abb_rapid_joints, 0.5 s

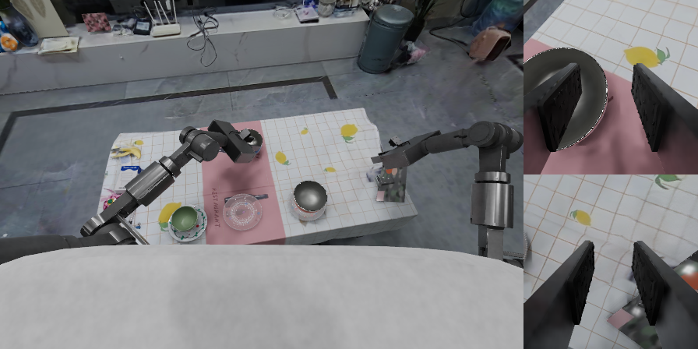R joints 124 -66 -87 -77 41 92 -35, 560 -405 165, 38 32 -87, 54 -84 -7, 27. L joints -112 -100 129 -70 -14 48 17, 651 35 123, 47 -53 -70, -79 -61 -7, 36. Torso joints 14. Base. Camera 64 -1 883, 51 0 -86, 1 -100 0
T_ROB_R: MoveAbsJ [124.2,-66.4,-87.3,-77.1,41.0,91.9,-34.7], vmax, fine, tool0;
T_ROB_R: g_MoveTo 27.4;
T_ROB_L: MoveAbsJ [-111.8,-100.2,129.1,-69.9,-13.9,48.3,16.8], vmax, fine, tool0;
T_ROB_L: g_MoveTo 35.5;
Set_torso [13.6];
Set_base [0.0,0.0,0.0];

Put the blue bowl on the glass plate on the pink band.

T_ROB_R: g_MoveTo 27.6;
T_ROB_L: MoveAbsJ [-111.8,-99.9,129.1,-67.3,-14.6,45.7,17.9], vmax, fine, tool0;
T_ROB_L: g_MoveTo 36.0;
